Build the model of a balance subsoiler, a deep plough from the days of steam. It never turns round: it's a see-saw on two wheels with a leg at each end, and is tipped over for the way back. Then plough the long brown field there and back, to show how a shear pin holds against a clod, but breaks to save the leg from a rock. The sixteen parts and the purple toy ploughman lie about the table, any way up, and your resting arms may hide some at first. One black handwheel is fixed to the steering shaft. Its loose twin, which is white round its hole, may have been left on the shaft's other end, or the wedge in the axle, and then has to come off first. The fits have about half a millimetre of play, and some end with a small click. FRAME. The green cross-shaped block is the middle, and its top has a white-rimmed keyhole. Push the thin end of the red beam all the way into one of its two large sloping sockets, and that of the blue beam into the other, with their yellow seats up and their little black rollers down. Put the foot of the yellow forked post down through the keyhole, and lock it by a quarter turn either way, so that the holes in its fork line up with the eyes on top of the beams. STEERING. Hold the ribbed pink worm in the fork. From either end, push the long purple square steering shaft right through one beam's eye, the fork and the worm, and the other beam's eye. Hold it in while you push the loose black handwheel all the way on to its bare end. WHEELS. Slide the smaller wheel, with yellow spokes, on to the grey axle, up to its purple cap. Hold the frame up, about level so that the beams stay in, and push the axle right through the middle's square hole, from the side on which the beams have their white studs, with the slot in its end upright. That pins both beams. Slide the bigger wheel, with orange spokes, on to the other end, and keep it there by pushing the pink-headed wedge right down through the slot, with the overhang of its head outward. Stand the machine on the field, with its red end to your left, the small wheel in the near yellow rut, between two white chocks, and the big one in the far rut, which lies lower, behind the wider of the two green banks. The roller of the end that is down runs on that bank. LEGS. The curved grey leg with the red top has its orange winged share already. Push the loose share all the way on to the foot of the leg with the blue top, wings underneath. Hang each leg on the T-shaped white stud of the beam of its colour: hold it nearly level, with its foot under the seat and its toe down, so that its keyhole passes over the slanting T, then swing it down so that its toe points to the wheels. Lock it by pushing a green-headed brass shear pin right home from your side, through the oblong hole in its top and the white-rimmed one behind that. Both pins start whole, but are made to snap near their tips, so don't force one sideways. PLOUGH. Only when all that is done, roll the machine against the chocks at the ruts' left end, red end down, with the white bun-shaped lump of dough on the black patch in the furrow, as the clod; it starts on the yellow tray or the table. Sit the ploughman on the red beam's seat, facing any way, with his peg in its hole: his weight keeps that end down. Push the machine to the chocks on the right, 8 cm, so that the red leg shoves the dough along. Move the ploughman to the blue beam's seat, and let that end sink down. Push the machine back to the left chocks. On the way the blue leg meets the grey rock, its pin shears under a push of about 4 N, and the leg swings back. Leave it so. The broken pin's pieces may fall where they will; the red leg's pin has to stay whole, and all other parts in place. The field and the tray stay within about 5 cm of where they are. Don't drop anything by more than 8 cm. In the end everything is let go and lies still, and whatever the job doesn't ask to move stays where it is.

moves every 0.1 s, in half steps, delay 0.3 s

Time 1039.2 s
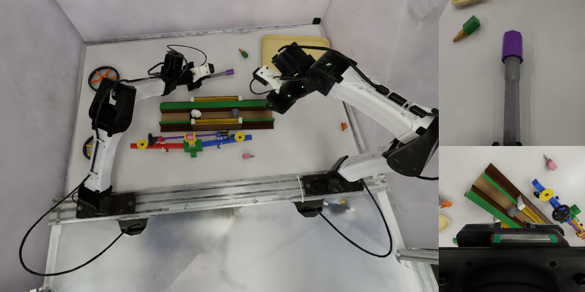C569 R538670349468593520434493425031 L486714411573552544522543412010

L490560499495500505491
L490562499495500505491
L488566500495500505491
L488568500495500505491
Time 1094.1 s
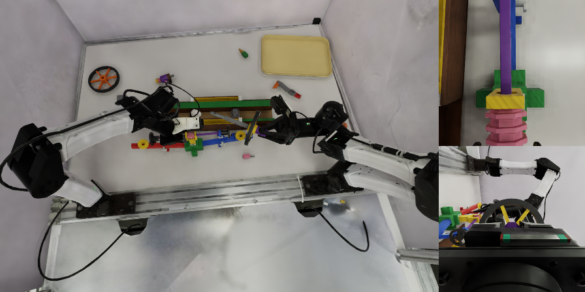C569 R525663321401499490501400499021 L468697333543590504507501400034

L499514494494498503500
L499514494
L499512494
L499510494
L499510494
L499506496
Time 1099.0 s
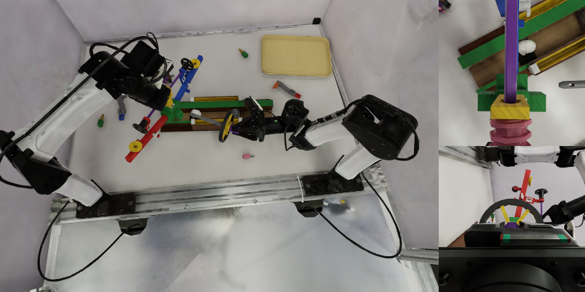C569 R506679331400503491497400503021 L455662349517593531590498456018

R486478498507498507490 L498478518512494498490
R488480500507498507490 L500490512506496499490
R492484501505500505490 L501494508
R496494503 L505494505
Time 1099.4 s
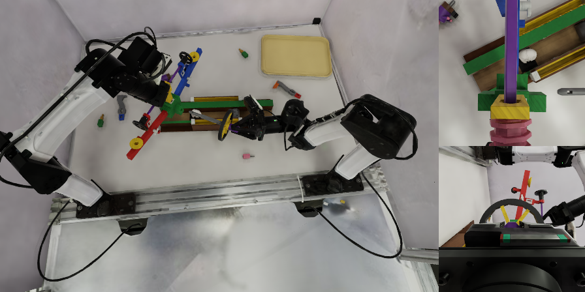C569 R506678331400502491498400502021 L455658351517592536591499458018

L505496505
L504498503
L503498504
hold
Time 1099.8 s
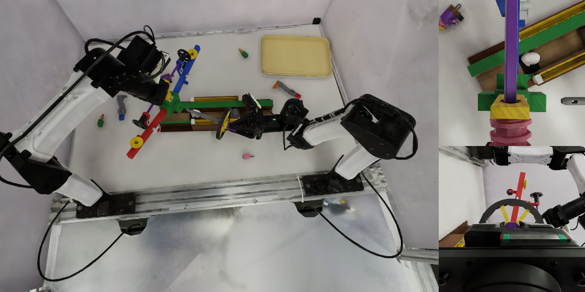C569 R504676331400499490501400500021 L455657352517591538591500459018

hold
hold
hold
hold
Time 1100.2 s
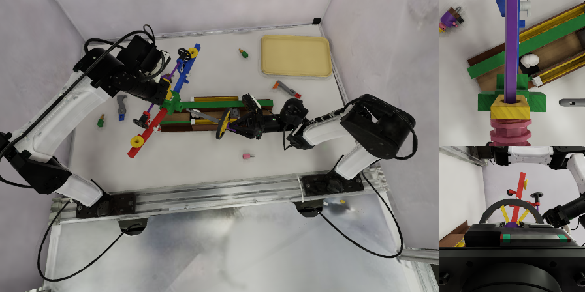C569 R504676331400499491501400500021 L455657352517591538591500459018

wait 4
R496504501500502500490
R490504501
R488504502502504500490
R485498506
R485496508
R487496510
R493500507
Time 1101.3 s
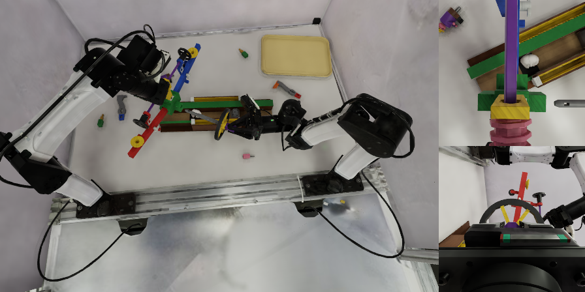C569 R503677331400500491500400500021 L455657352517591538591500459018

hold
hold
hold
R496500501500500500490
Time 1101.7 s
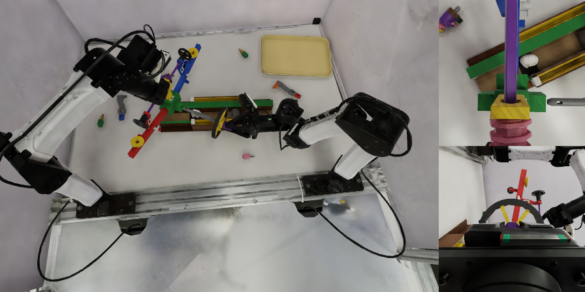C569 R501676332400499492501400500021 L455657352518591538591500459018

R494500501498500498490
R492500501
R492500503
R492504503
R491506505
R491506505
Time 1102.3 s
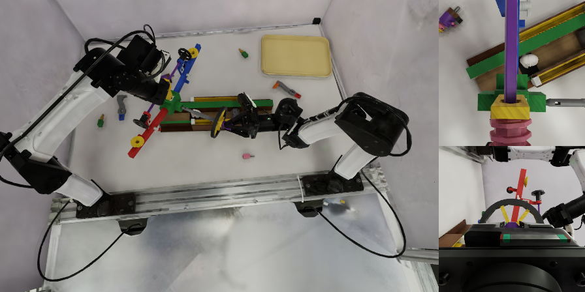C569 R500675332400499492501400500021 L455657352518591538591500459018

R489506506
R489504506
R487504506
R487504506
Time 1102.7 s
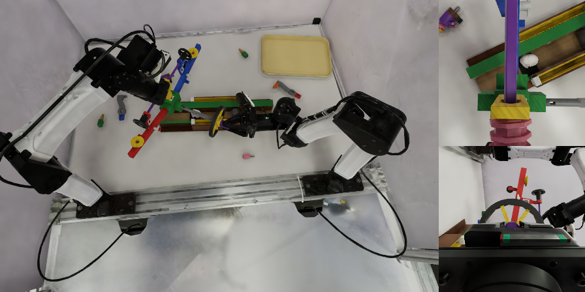C569 R499676333400499492501400500021 L455657352518591538591500459018

R487504506
R490502503
R494502503500502500490
hold
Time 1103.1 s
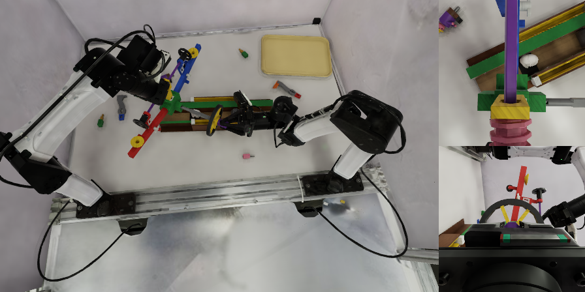C569 R497676334400499492501400500021 L455657352518591538591500459018

hold
hold
hold
hold
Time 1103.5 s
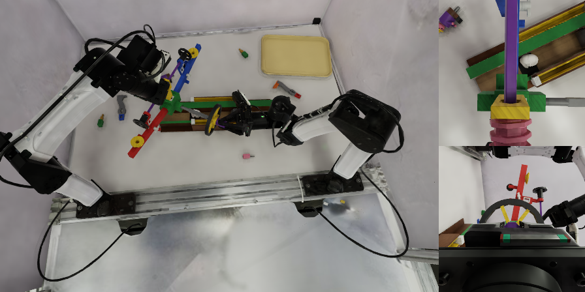C569 R496676334400499493501400500021 L455657352518591538591500459018

R496500503 L505500495500502498490
R493500505498500500490 L509502491497504496490
R489502506 L511502488497504494490
R487500508 L511502488497504494490
R487500510 L513500488497504494490
R487500510 L513500488499506494490
R487500510498502498490 L515500488499506494490
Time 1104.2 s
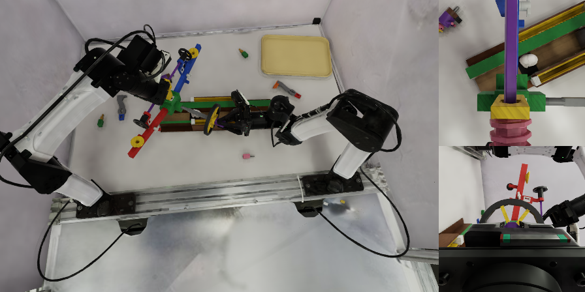C569 R495676335400499493501400500021 L456657352518591538591499459018

R487500510 L509500493499504496490
R487500510 L506500497500500498490
R485500510 L508500497
R485500510 L509500495
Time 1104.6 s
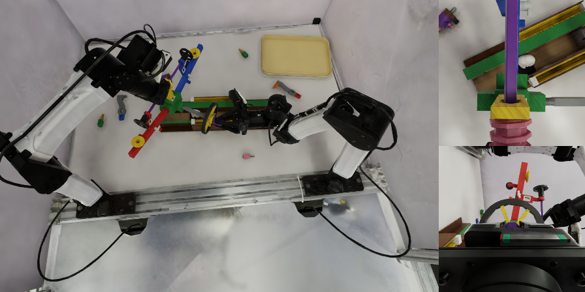C569 R493676336400498493502400500021 L456657352519591538591498458018

R485500508 L511500492497502494490
R483500508 L515500492497504492490
R483502508 L515500490495504493490
R483500508 L517500490495504491490
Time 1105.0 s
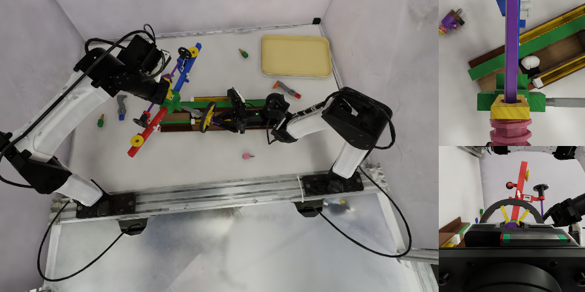C569 R491676337400499493501400500021 L455657353517590539591501459018

R481500511 L521500489497504490490
R482498513 L523498491497506490490
R481498509498500498490 L523498491496506488490
R482498504498498498490 L527498490496506488490
